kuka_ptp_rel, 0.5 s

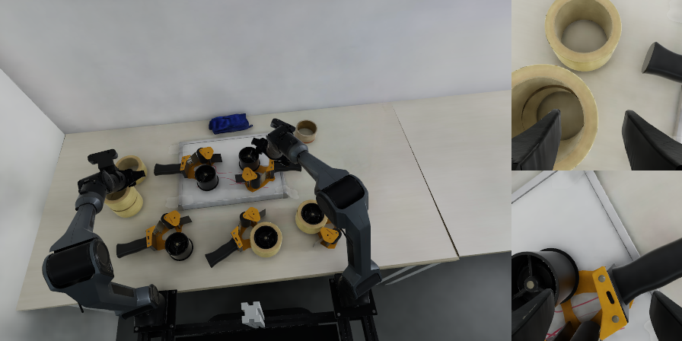R joints 26 118 -92 -9 51 59, 445 -115 122, 33 2 -94, -47 -87 -19, 73. L joints 15 92 -57 -5 31 2, 374 386 157, 47 11 -88, 22 -98 0, 46. Camera -114 -22 1001, 50 -3 -87, -9 -100 -2

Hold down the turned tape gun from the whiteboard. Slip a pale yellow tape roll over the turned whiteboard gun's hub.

R: PTP_REL {A1 -6.10, A2 1.12, A3 -1.97, A4 14.75, A5 3.64, A6 3.15}
R: GRIP(73.8)
L: GRIP(46.0)
